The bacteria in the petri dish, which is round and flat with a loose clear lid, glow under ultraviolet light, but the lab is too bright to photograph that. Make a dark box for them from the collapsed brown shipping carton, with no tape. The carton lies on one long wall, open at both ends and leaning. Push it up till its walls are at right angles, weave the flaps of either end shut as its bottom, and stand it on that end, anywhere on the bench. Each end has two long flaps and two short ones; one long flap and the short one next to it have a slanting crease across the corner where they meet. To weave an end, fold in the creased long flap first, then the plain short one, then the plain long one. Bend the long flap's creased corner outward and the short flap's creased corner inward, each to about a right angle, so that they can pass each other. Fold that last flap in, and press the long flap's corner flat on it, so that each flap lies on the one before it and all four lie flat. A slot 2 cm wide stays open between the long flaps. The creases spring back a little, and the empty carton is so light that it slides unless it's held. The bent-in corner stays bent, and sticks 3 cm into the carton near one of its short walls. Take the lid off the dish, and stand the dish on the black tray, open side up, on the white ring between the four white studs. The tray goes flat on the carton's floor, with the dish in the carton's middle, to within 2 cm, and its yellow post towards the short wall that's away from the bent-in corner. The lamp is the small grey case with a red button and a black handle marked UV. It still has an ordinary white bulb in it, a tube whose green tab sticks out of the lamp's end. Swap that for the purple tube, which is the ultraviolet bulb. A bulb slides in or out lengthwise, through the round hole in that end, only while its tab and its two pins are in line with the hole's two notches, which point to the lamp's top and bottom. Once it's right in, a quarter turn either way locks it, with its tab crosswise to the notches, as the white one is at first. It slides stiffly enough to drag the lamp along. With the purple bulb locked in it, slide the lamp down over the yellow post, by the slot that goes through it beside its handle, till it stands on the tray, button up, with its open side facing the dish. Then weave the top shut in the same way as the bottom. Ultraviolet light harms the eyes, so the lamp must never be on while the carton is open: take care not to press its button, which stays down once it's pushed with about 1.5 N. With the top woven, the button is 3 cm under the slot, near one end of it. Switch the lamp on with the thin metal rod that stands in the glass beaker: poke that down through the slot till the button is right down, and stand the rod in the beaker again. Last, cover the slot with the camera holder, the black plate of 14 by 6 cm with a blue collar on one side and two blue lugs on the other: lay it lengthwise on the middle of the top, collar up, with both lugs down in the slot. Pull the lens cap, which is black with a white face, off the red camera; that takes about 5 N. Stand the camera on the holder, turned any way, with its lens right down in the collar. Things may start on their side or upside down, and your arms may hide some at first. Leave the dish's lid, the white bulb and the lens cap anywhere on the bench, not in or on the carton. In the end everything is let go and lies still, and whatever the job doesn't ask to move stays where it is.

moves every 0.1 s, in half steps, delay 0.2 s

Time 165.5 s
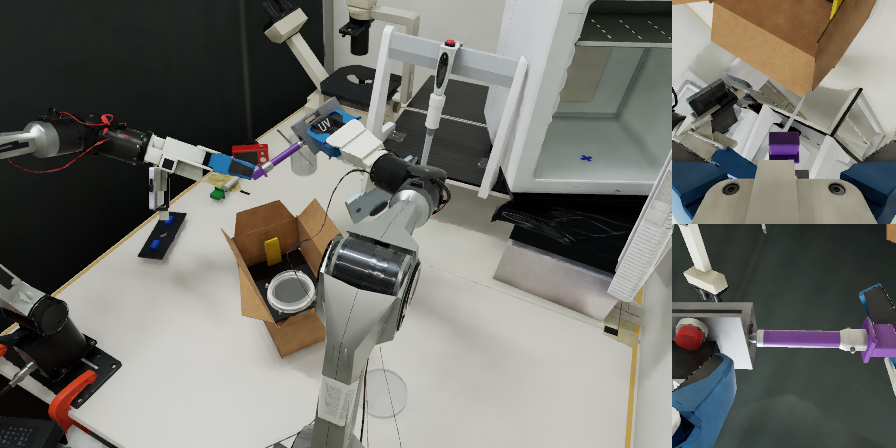C544 R490630456450518585422532447033 L461648439591541499475557578024

R487502495 L498498510
R487500495 L498498510
R488500493 L499498508
R490500494 L499498508
R489500496 L499498508
R490500494 L499498508
R490500494 L499498508
R489500496 L499498508
R490500494 L499498508
R490500494 L499498508
R489500496 L496502516
R490500494 L495504524503498499490
R490500494 L496504522
R487500495 L497502520
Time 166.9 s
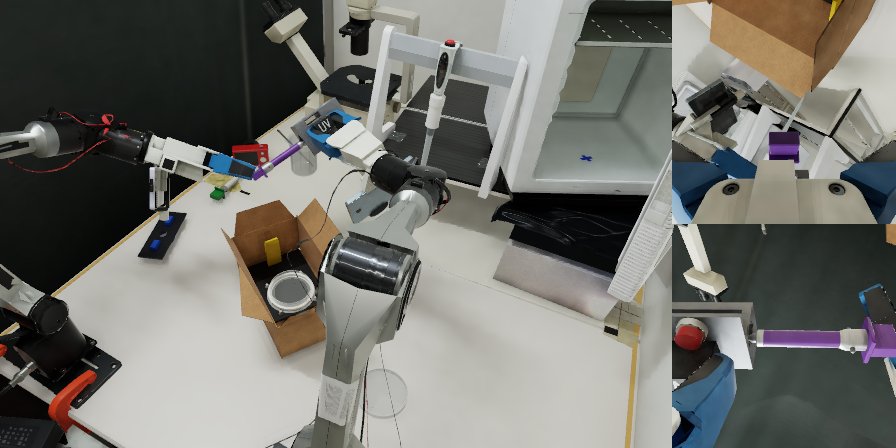C544 R490631456450518585421532447033 L462649439591542499475557578024

R487500495 L496500516
R488500493 L497498514
R488500493 L497498514
R487500495 L502496518
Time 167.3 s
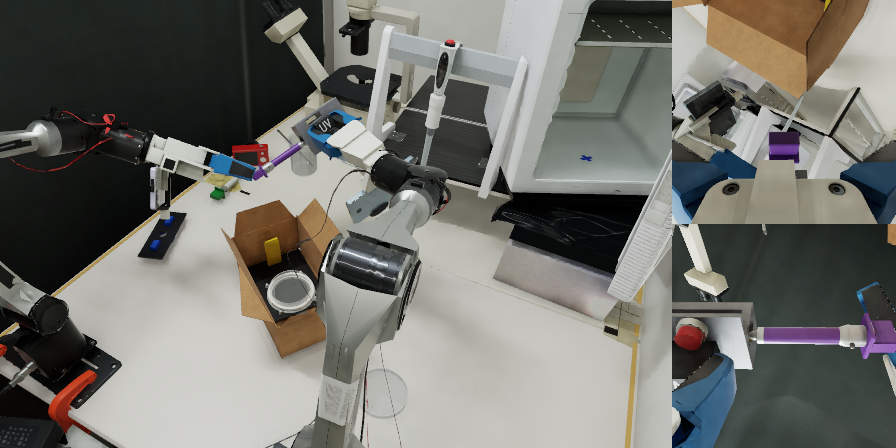C544 R490631456450518585421532447033 L462649440591542499475555580024

R487500495 L507494520
R486500492 L508492523
R484500492 L510492523
R482500491499494502490 L512490524497494497490
R478500491499492502490 L511488526497494497490
R476500491499492502490 L508490524497494497490
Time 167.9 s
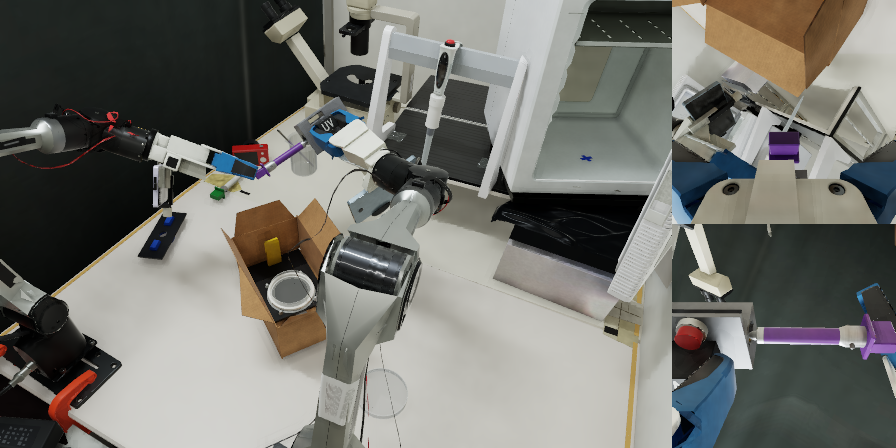C544 R491631456452519586421532448033 L463649441591542498476555580024

R472500489499492502490 L506490524497492497490
R468502488499490502490 L502492522497492497490
R468504488499490502490 L500492522499492497490
R468504488499490502490 L500492522499492497490
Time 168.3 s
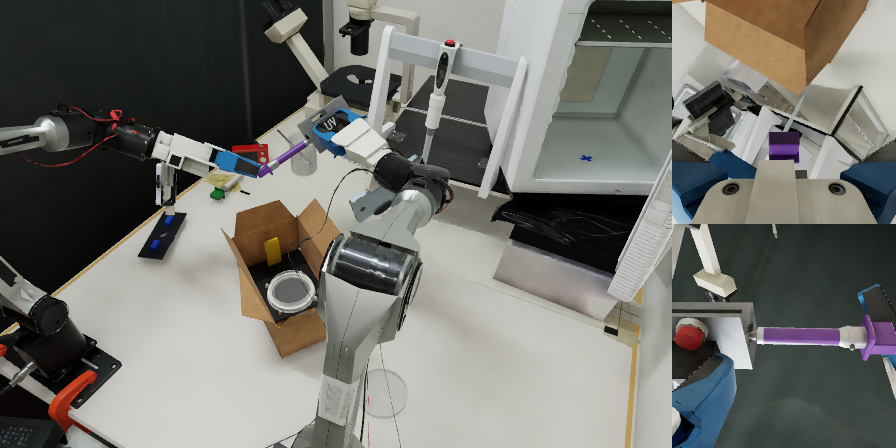C544 R493630457453518586420533449033 L464649442591542498476555580024

R468504488499490502490 L500492522499492497490
R468502488499490502490 L500492522499492497490
R468502488499490502490 L500492522499492497490
R468502488499490502490 L500492522499492497490
R468502488499490502490 L500492522499492497490
R468502488499490502490 L500492522499492497490
R468504488499490502490 L500492522499492497490
R468502488499490502490 L500492522499492497490
R468502488499490502490 L500494528500492496490
R468502488499490502490 L500496534500492494490
R468502488499490502490 L500496532500494494490
R466502487499490502490 L500494528500494496490
R465502486499490504490 L504490529498492495490
R465502486499490504490 L510486530498492495490
